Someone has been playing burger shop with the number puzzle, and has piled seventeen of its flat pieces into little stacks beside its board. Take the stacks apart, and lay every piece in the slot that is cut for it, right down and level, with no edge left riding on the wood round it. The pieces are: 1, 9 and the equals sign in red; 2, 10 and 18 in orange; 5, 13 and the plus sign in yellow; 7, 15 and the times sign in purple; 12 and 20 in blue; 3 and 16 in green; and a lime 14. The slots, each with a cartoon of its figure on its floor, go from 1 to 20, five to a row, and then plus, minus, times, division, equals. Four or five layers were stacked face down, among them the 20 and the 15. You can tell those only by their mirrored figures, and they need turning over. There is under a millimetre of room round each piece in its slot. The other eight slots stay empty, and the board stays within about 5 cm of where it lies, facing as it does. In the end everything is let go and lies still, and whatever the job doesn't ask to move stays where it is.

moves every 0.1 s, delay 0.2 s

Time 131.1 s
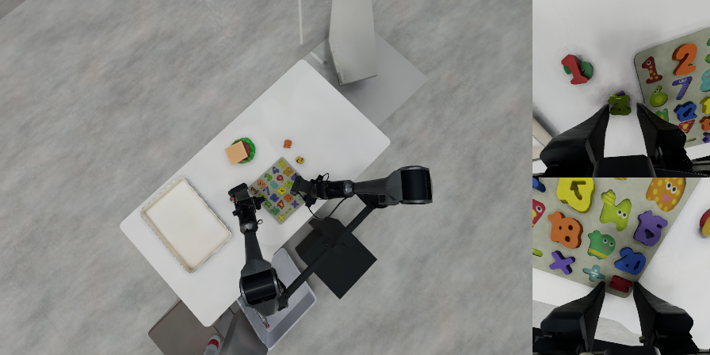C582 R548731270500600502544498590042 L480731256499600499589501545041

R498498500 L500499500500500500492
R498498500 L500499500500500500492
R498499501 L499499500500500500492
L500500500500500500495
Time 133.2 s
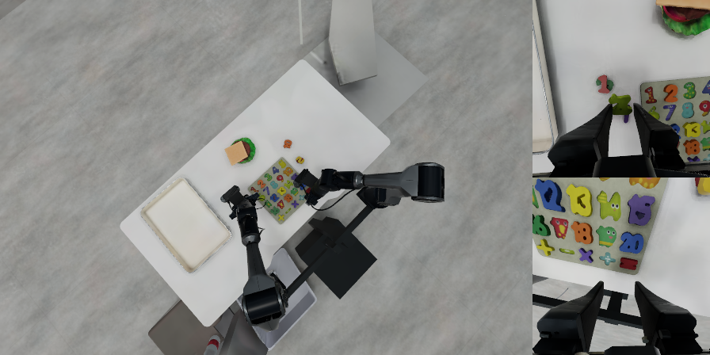C582 R549720265499597478569517571046 L472721262483596524576498565033

R501488486482519499500 L502476519527499502500
R499487486482519500500 L507475518527500500500
R497486488482519500500 L514473515526502497500
R495485489482519501500 L519472514526504495500
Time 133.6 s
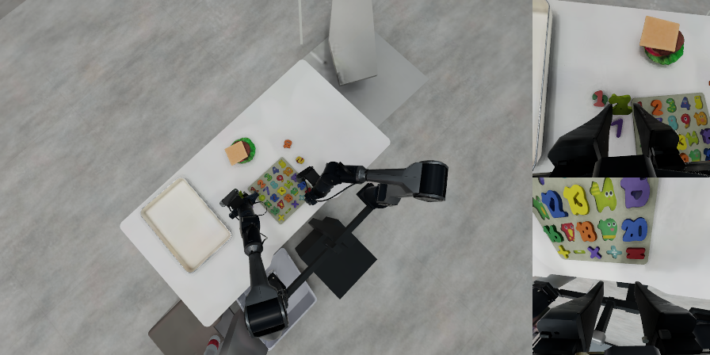C582 R549717261493592461582528550046 L472716267478585548575483564033

R493483491482519501500 L524472511525506493500
R492482492482519502500 L528471508524507491500
R490480494482519503500 L533472504522508488500
R489479496482520503500 L537472501521509487500
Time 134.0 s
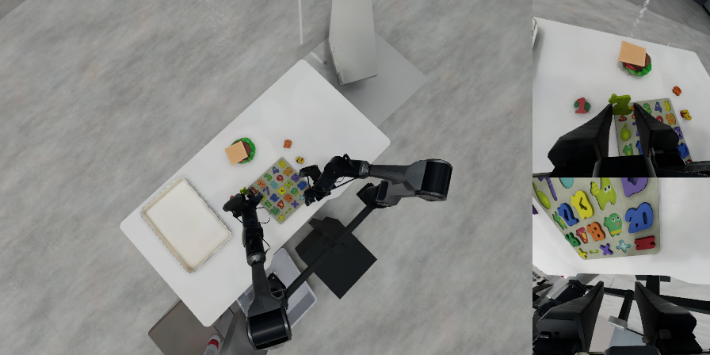C582 R546713259481583448590536525046 L478709271485571569576463554033

R488478498482519504500 L540473497519510485500
R487477500482519504500 L542473494518511485500
R492483499487513503500 L529479495513508489500
R491482500488512503500 L530480493511509489500
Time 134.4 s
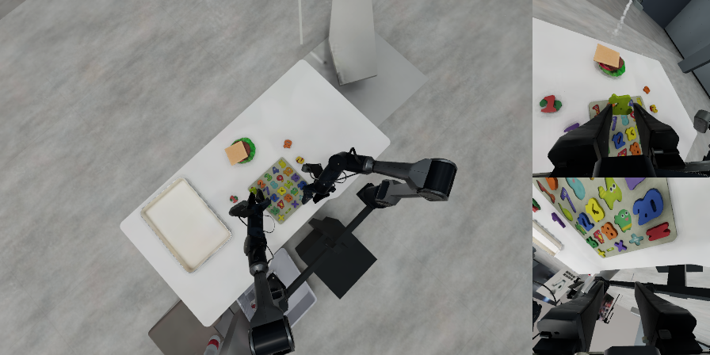C582 R541707259465572440591542498046 L489702271501556583573443538033

R490480501486514504500 L533480490511510487500
R492483500488512503500 L528482491509508488500
R491480499487512504500 L530482487509509487500
R489476497485512506500 L533481484509510486500
